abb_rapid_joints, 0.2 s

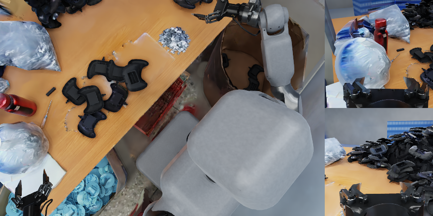R joints -84 60 86 111 24 -34 -62, 419 -458 173, 90 34 -28, 36 -93 -1, 88. L joints 134 -29 -104 -115 -67 34 31, 414 436 173, 75 -33 -58, -39 -92 2, 88. Camera 130 64 1108, 11 -13 -99, -74 -67 0
T_ROB_R: MoveAbsJ [-84.0,60.0,85.8,110.5,24.1,-33.7,-61.6], vmax, fine, tool0;
T_ROB_R: g_MoveTo 87.8;
T_ROB_L: MoveAbsJ [134.1,-28.8,-104.1,-115.2,-66.8,33.6,31.2], vmax, fine, tool0;
T_ROB_L: g_MoveTo 87.8;

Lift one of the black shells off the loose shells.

T_ROB_R: MoveAbsJ [-84.2,59.5,85.5,110.6,23.9,-33.1,-62.0], vmax, fine, tool0;
